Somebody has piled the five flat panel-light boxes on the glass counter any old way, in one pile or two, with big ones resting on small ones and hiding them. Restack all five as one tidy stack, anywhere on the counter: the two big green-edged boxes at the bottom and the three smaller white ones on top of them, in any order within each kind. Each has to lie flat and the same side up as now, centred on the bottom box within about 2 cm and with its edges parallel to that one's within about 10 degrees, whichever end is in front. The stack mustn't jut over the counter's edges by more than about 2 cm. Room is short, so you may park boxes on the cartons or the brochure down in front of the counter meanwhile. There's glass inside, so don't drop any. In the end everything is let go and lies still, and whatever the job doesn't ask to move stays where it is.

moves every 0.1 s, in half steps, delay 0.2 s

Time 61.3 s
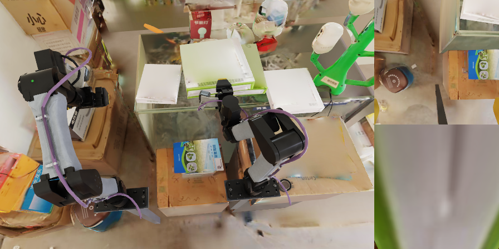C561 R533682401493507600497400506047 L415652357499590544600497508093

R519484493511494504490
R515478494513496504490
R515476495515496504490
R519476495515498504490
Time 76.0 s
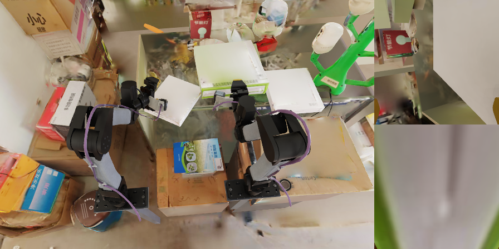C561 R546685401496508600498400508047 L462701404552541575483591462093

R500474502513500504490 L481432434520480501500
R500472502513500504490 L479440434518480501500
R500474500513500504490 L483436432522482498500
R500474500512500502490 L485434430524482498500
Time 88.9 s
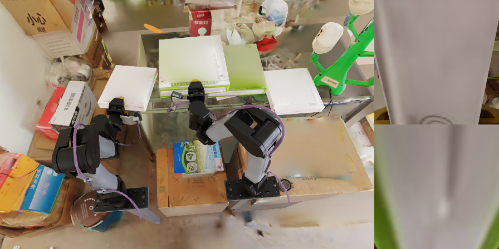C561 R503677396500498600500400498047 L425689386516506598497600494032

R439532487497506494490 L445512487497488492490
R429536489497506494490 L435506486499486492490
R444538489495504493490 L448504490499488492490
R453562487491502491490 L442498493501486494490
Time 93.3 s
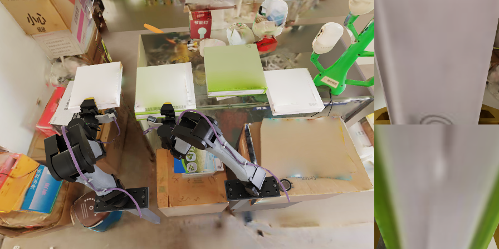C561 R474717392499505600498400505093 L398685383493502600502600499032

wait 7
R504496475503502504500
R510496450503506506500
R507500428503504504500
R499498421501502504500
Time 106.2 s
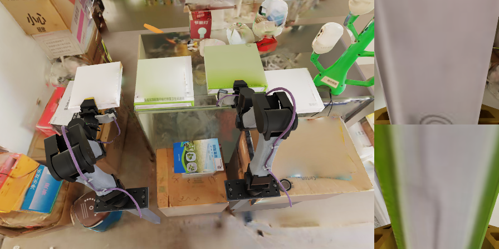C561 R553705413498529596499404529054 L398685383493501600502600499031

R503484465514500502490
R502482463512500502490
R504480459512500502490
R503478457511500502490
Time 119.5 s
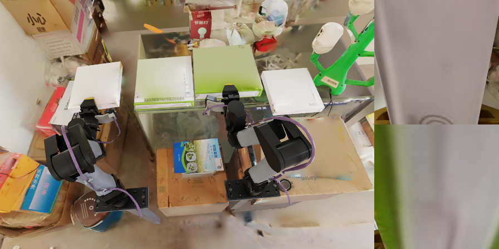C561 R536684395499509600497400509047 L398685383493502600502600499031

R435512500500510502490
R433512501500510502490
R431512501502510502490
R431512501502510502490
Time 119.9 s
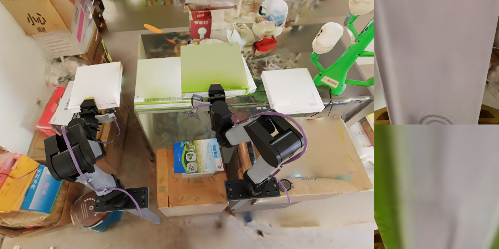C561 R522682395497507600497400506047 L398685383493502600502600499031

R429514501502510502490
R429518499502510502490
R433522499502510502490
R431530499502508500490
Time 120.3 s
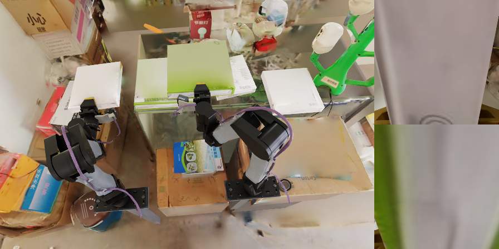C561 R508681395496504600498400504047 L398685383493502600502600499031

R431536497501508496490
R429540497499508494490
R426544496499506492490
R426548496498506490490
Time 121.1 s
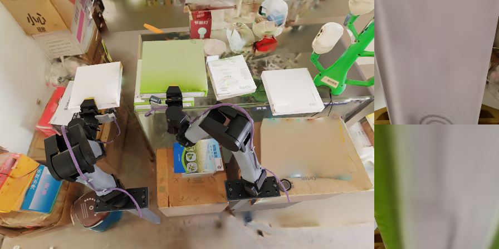C561 R480682395497496600505400497047 L398685383493502600502600499031

R469564499491502483490
R469568497491500483490
R471568495491498481490
R475566494491498481490
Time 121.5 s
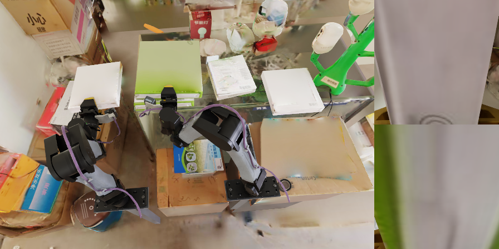C561 R476683395499496600506400496047 L398685383493502600502600499031

R479564495491498481490
R481560497491498481490
R481560497491498481490
R479562497491498481490
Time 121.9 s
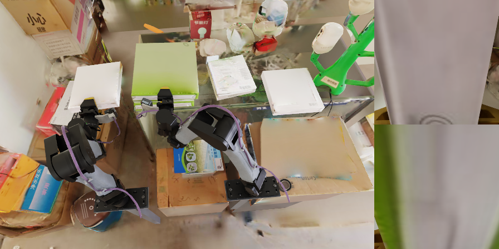C561 R472686395497496600506400496047 L398685383493502600502600499031

R483562495491500481490
R489562494491500479490
R493560495491500479490
R497558496491500481490
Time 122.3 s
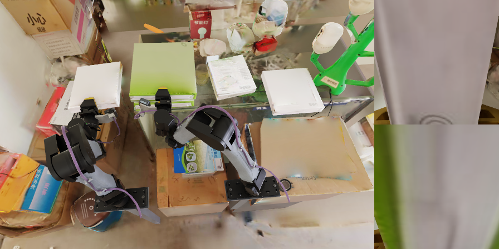C561 R470686395497495600507400495047 L398685383493502600502600499031

R497556496491500481490
R495556497491498481490
R497552496491498481490
R497538496494498485490
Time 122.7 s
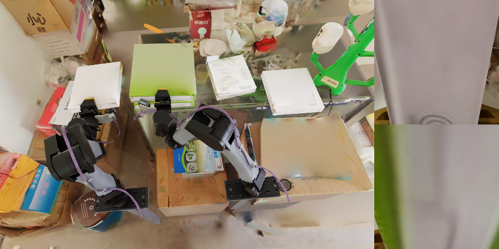C561 R470688395497496600506400496047 L398685383493502600502600499031

R497522496494498489490
R500514498497498492490
R500512498497500494490
R502508498
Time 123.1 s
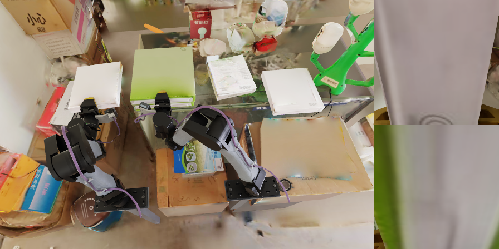C561 R469692394497498600501400498047 L398685383493502600502600499031

R502508500
R502506500
R502504500
R502504500
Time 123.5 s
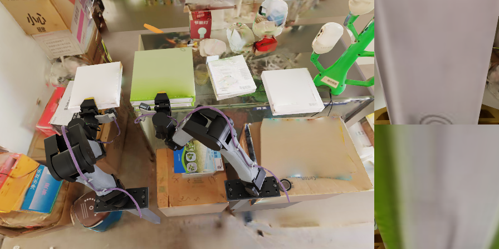C561 R469693394497499600499400499047 L398685383493502600502600499031

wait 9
R500514500
R498528498500500502490
R498538498
R496534499501502506490
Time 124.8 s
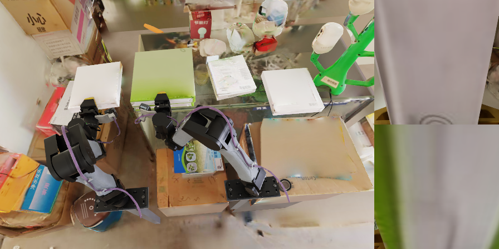C561 R469695394497500600497400500047 L398685383493502600502600499031

R496516499502502510490
R492500501504502514490
R490502502504500510490
R490506500504500510490
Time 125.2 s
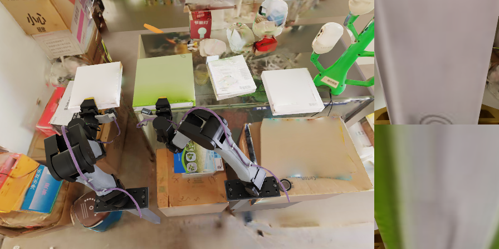C561 R470702394497502600495400502047 L398685383493502600502600499031

R488510502501500508490
R488510502
R488510502
R488508502500500500520
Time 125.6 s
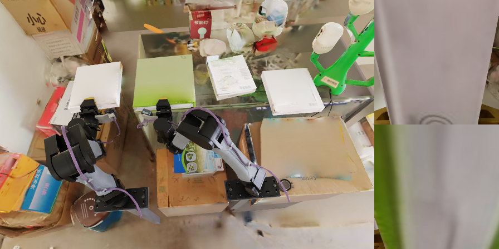C561 R470704394497501600497400501047 L398685383493502600502600499031

R488508502500500500520
R488506502498500498535
R492520499495500493518
R494524499494500491518
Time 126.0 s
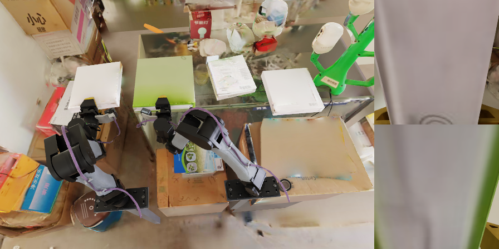C561 R469702394497499600502400499070 L398685383493502600502600499031

R498534498492500485510
R498536500492500485505
R502538500491502483500
R502538500491502483500
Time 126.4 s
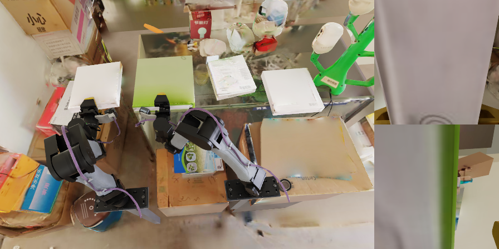C561 R468700394496497600505400497092 L398685383493502600502600499031

R502538500491502483500
R502530500492502487500
R502518500494502491500
R502508500
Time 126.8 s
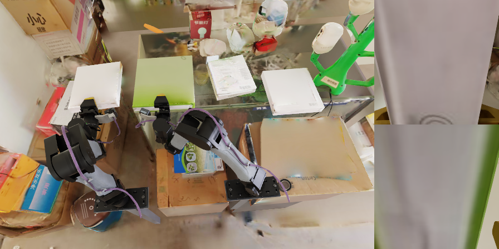C561 R468703394496499600501400499092 L398685383493502600502600499031

hold
hold
hold
hold
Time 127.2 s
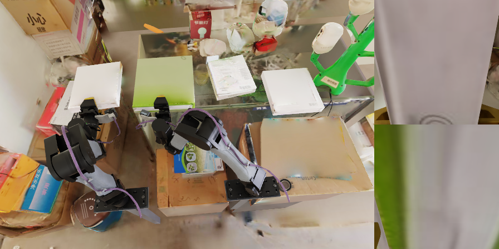C561 R468705394497501600498400501092 L398685383493502600502600499031

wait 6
R506496473501502504500
R512494447503506506500
R510500423501502504500
R512504413
R521496444497500505460
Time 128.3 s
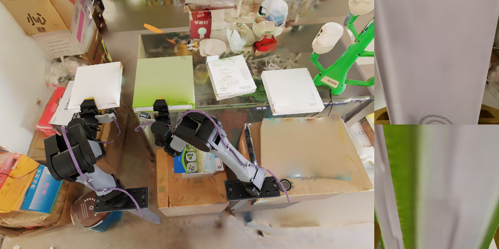C561 R467706389497501600497400501092 L398685383493502600502600499031

R531486477493500507460
R541474502491502508460
R542464509489502510461
R540462512491502509471
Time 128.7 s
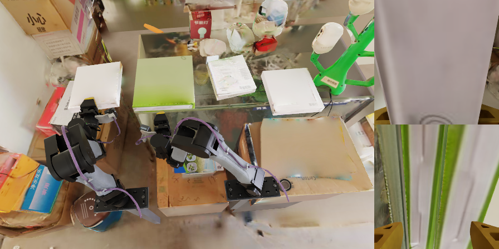C561 R468711379495505600493400504048 L398685383493502600502600499031

R538468510491500506490
R528478522492498503500
R515482532494496503500
R507484543496496503500
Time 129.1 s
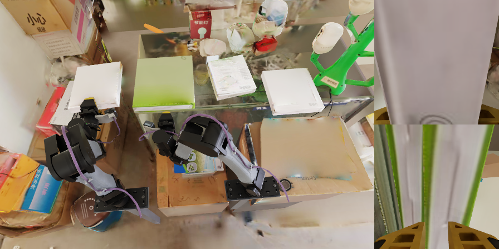C561 R473707380497508600496400508015 L398685383493502600502600499031

R500482549499496504500
R492480550499494504500
R489482546501494504500
R493488542
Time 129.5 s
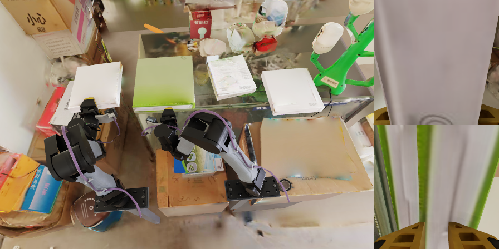C561 R475707386498510599496401510015 L398685383493502600502600499031

R495492531
R499498529
R500502526
R501500530498498498500
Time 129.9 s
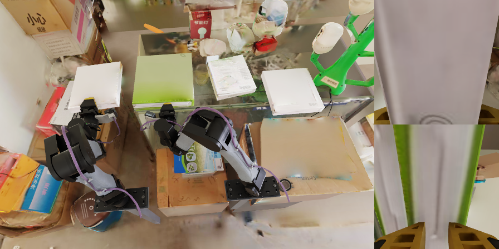C561 R474704390497509600499400509015 L398685383493502600502600499031

R501500534
R503500534
R505504530500500498500
R505504521
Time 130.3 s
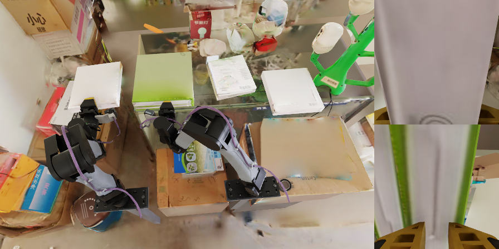C561 R473704392497509600499400509015 L398685383493502600502600499031

R505506517
R506504515
R506504515
R506504515
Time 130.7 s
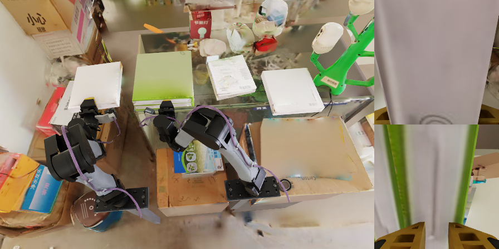C561 R473704394497509600499400509015 L398685383493502600502600499031

R506504513
R506502509
R503500504
hold
hold
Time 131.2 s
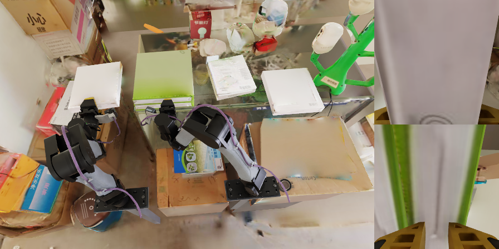C561 R474704396497509600498400509015 L398685383493502600502600499031

hold
R505498469498502502500
R511496440499504504500
R515496417499504506500
R540480419495504517500 L510500500500496500490
R563452435493506532500 L519500503500490500490
R565436463494510535500 L521500503500488500490
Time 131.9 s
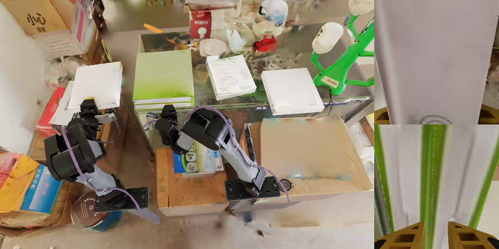C561 R475709389496513599494401513015 L398685383493502600502600499031

R572438482492512538500 L541500502500490500490
R582458491489512534500 L557498501500490502490
R588476490484510529500 L565494500502488502490
R588478490484508529500 L571486501505490503490
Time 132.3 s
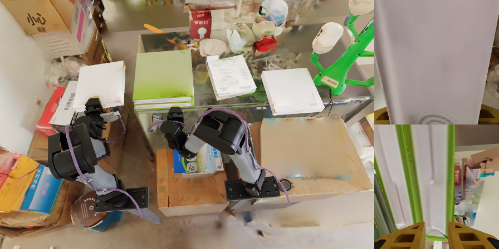C561 R484702384497516599508402516015 L403686385490503599502600497031

R581478489483506533500 L569482501505490503490
R581482489483504531500 L561482500507488503490
R581486489483506533500 L561482500505490503490
R579492487481504531500 L563484500505490503490
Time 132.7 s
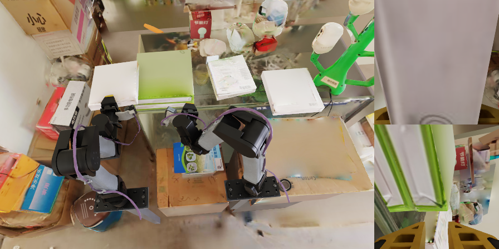C561 R498698385501522598522405521015 L418687387492504600501600496031

R576496484481504531500 L563484504505490503490
R576496484479504532500 L566484508504490501490
R574496482479504532500 L567484514504492501490
R574500482479502532500 L566486520504490501490
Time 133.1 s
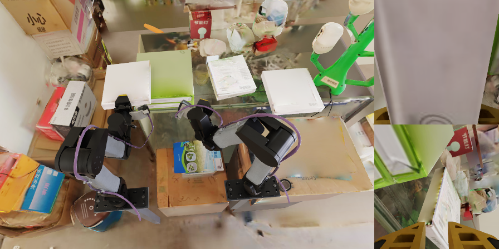C561 R512695386502529596537411526015 L432687387493504600500600496031

R572500482479502532500 L569490523502492502490
R570502483479502534500 L570496521502492502490
R564498484481502535500 L572496519502494502490
R555500503482502537500 L564502518500494502490
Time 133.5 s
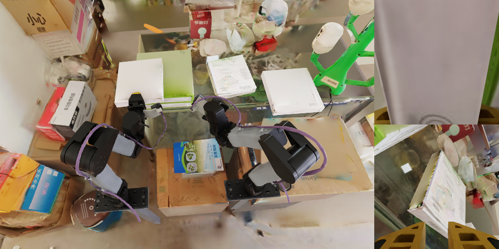C561 R526692388502536593551419530015 L446686389494502600499600498031

R548504523482504539500 L555504515500496502490
R533506529484502537500 L541504514500496502490
R519498545488504538500 L538508512500498502490
R513498557488504538500 L542508511500500500490
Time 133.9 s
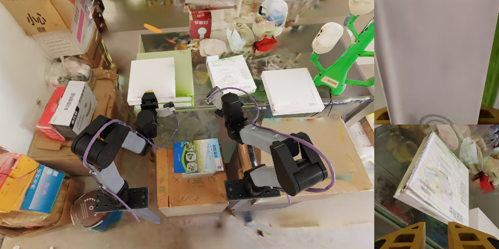C561 R539692391502543590565431531015 L457687391496502600499600498031

R516502560488506536500 L547506513500502500490
R518502562486506537529 L534498511
R518502562486506537529 L518496509
R518504560485506535515 L505496507
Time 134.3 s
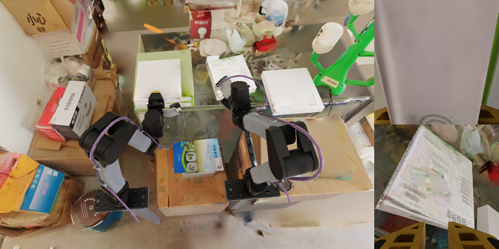C561 R545693401500549587577444531021 L464689392498503600498600497031

R516506562485508535500 L501500506
R512508563483510535500 L501500506
R510508563485510535500 L503500506
R501512567485510533500 L503500506
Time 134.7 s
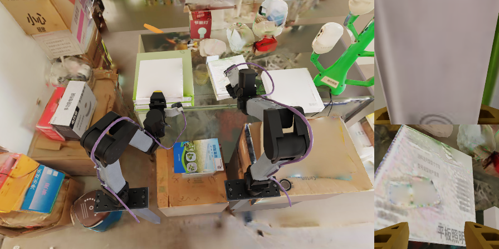C561 R551694414498554584586458529043 L465688393498503600498600497031

R491518568487510530500 L503500504
R482520566486508527500
R476522567486508525500
R476520567486508525500
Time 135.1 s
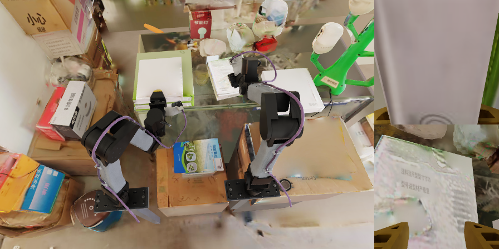C561 R554696427496558582592471525043 L465688393497502600499600498031

R475518561487508522500
R473522559487506522500
R471526561486506525500
R471524549487506520500
